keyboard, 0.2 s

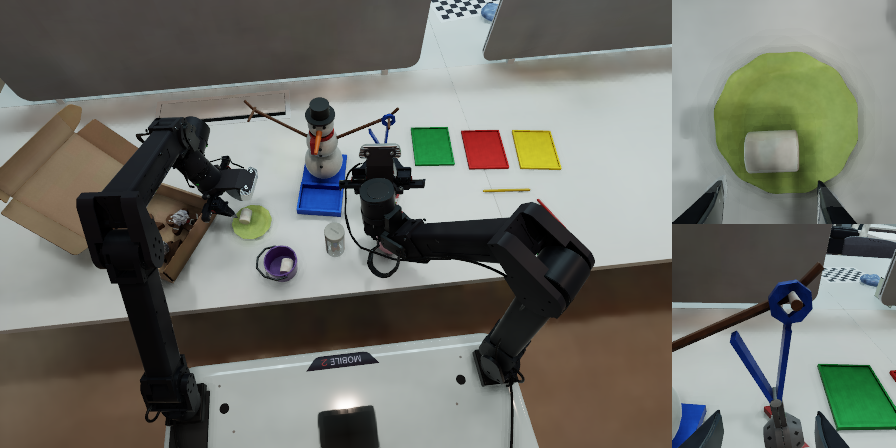R 84 653 530, 10 15 98, 99 -10 -8, 48. L -254 762 484, 34 94 -5, -14 -1 -99, 46. Camera 824, -2 87 49, 100 2 0

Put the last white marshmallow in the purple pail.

R> x1 L> d4 f14 s1
